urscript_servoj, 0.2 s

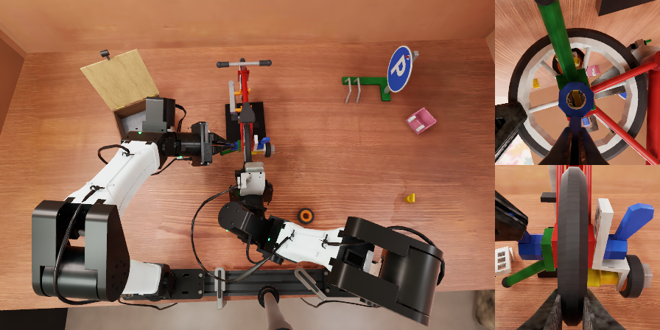R joints 67 104 37 36 59 30, 282 33 110, 96 6 -26, 5 -100 -4, 15. L joints -5 96 54 -22 58 -100, 329 79 139, 17 -86 -49, 95 1 30, 6. Camera 60 23 786, 32 2 -95, -1 -100 -2
servoj([1.1686, 1.8097, 0.6435, 0.6261, 1.0299, 0.5151]) # right
rq_move(213) # right
servoj([-0.0891, 1.6763, 0.9490, -0.3922, 1.0036, -1.7529]) # left
rq_move(237) # left

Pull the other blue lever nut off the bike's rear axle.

rq_move(233) # right
servoj([-0.0594, 1.7909, 1.1215, -0.6419, 1.0450, -1.7764]) # left
rq_move(255) # left
